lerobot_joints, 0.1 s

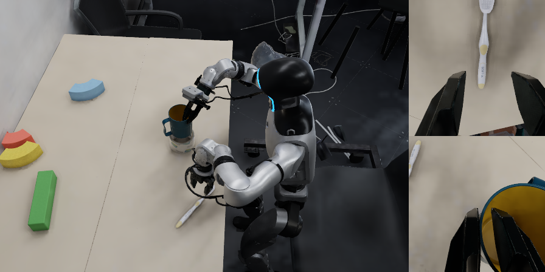R joints -52 -59 8 -22 55 71 32, 314 -73 153, 43 69 -58, 86 -51 2, 12. L joints -106 68 -95 -33 -3 42 -75, 247 146 83, 10 18 -98, -83 55 2, 43. Camera 180 746 1094, 6 -63 -78, -100 -9 0
{"right_j1.pos": -52.0, "right_j2.pos": -58.6, "right_j3.pos": 7.6, "right_j4.pos": -22.4, "right_j5.pos": 54.7, "right_j6.pos": 70.8, "right_j7.pos": 31.6, "right_grip.pos": 14, "left_j1.pos": -106.3, "left_j2.pos": 67.6, "left_j3.pos": -95.4, "left_j4.pos": -32.7, "left_j5.pos": -3.0, "left_j6.pos": 41.9, "left_j7.pos": -75.0, "left_grip.pos": 53}

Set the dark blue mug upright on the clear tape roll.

{"right_j1.pos": -50.6, "right_j2.pos": -57.9, "right_j3.pos": 8.4, "right_j4.pos": -23.2, "right_j5.pos": 54.2, "right_j6.pos": 69.5, "right_j7.pos": 31.0, "right_grip.pos": 0, "left_j1.pos": -106.3, "left_j2.pos": 67.6, "left_j3.pos": -95.4, "left_j4.pos": -32.7, "left_j5.pos": -3.0, "left_j6.pos": 41.9, "left_j7.pos": -75.0, "left_grip.pos": 52}
